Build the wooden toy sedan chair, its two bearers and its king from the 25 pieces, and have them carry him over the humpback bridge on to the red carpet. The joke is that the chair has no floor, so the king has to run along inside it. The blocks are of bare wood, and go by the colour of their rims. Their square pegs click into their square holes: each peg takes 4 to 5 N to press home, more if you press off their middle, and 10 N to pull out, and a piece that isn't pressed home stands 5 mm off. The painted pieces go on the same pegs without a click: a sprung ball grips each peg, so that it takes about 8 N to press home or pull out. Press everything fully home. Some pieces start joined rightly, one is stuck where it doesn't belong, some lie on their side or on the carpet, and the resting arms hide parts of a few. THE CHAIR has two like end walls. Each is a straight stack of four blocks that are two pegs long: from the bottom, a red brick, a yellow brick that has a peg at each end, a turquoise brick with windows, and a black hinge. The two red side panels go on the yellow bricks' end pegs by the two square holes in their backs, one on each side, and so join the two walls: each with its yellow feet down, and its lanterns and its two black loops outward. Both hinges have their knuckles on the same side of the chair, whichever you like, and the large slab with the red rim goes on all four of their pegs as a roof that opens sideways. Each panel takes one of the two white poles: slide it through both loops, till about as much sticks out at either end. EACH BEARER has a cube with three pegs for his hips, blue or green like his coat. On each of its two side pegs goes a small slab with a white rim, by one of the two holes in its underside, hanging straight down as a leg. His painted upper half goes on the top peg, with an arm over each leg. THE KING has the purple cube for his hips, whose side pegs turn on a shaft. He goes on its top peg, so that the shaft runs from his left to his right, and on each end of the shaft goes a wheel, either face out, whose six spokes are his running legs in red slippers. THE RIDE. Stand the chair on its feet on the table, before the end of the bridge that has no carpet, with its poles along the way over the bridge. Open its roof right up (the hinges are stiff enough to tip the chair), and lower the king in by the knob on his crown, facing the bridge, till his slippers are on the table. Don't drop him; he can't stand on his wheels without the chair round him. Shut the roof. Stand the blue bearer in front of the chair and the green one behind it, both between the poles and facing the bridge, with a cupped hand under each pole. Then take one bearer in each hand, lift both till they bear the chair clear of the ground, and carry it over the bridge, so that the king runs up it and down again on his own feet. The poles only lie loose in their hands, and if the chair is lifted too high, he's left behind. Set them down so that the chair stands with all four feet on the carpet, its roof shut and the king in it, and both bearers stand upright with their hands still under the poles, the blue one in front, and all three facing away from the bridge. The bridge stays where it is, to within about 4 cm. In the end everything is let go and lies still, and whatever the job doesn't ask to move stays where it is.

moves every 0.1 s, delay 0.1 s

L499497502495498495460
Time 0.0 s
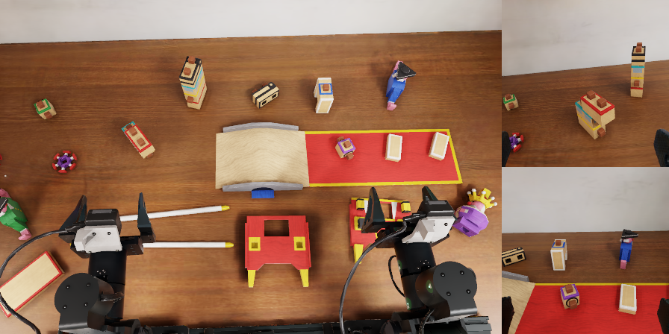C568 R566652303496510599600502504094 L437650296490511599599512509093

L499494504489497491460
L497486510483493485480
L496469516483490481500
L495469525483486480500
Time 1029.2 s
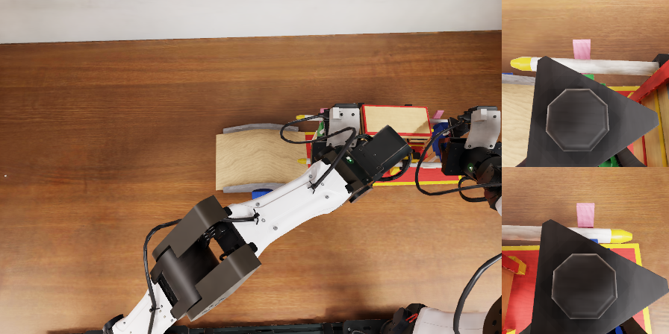C568 R605671335498571571600501501030 L539669334498570571600500503030

R510495507 L509501499
R510495506 L508501499
R509495506 L507501499
R508496506 L507501498
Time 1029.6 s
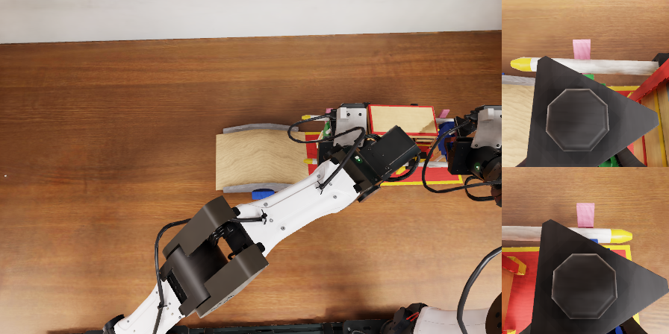C568 R608671336499570571600501501030 L542669334499570571600499503030

R507496506 L506501498
R507496506 L505501499
R506496506 L505501499
R506496506 L504501499
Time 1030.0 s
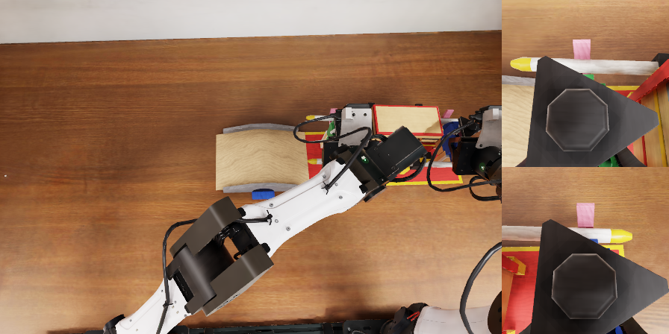C568 R610671336499570571600501501030 L544669334499570571600499503030

R505496506 L503501499
R504495506 L502501499
R503495506 L501501499
R502496506
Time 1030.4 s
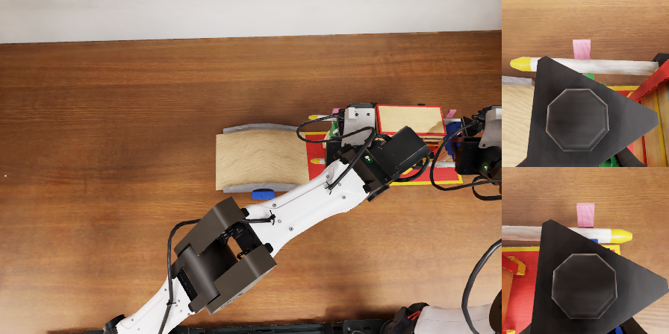C568 R611671336499570571600501501030 L545669335499570571600499503030

R501496506
R501496506 L499501498
R501496506 L499501498
R501496506 L499501499
R501496506
R501496506 L499501499
R501495506
R501496504
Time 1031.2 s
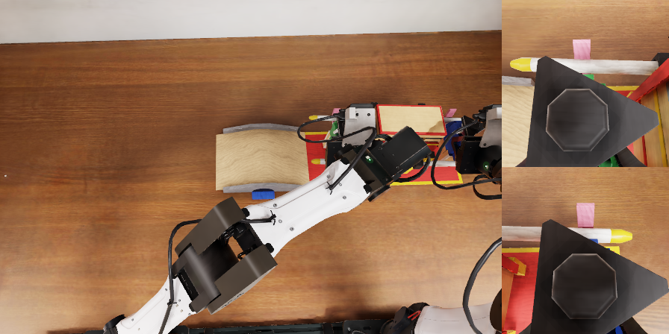C568 R611671336498570571600501502030 L546669335499570571600499503030

R501497503
R501498502
R501498502
R501498502
R501498502
R501498502
R501498501
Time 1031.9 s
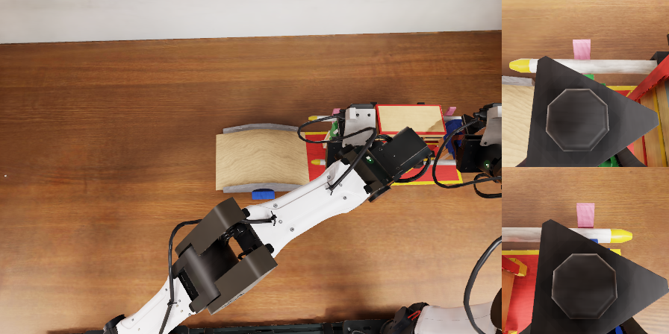C568 R611671337497570572600502502030 L545669334498570572600500503030

R501498501
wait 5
L500502499
R501501500500500499490 L500502499
L500503500
R501502500 L500504500
R501502500 L499504500
R501503500 L499505500
R501503500 L499505499
R501503500 L499506499
R501503500 L499506500
R501503500 L499507500
R501504499 L499507499
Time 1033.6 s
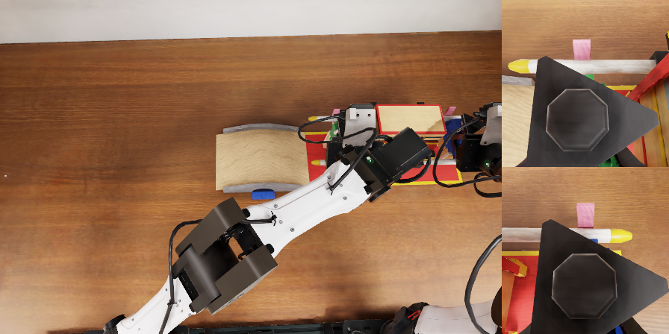C568 R611671337496570572600502503030 L546669334498570572600500503030

R501504499 L499508500
R500505499 L499509499
R500505499 L499509499
R500506498 L498510499
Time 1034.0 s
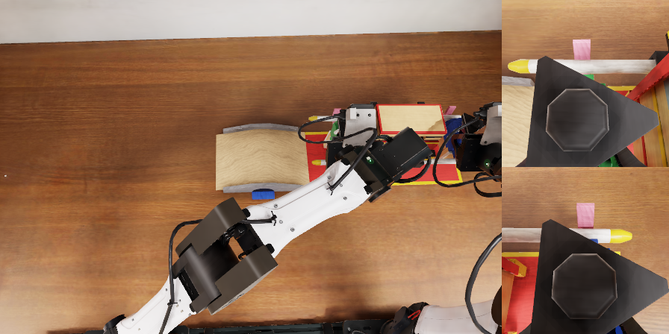C568 R612671338497569572600502503030 L546669334499570572600499503030

R500506498 L498510499
R499507497 L498511499
R499507497 L498512499
R499508497 L498512498
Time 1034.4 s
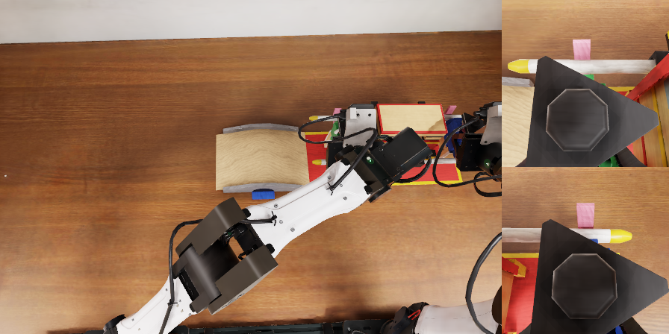C568 R612671338497569572600502503030 L546669335499569572600499503030

R499509497 L497512498
R499509496 L497513498
R498509496 L497513498
R498509496 L497513498
